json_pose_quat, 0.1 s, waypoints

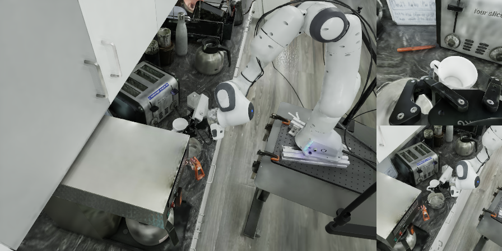R 577 271 68, 84 15 -53, 17 -99 -1, 88. Camera 229 953 989, 26 -59 -77, -91 -42 1
{"arm": {"position": [0.577, 0.271, 0.068], "rotation": [0.046, -0.871, -0.073, -0.484], "gripper": 0.088}}

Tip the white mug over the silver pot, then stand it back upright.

{"arm": {"position": [0.577, 0.271, 0.067], "rotation": [0.043, -0.872, -0.078, -0.482], "gripper": 0.083}}
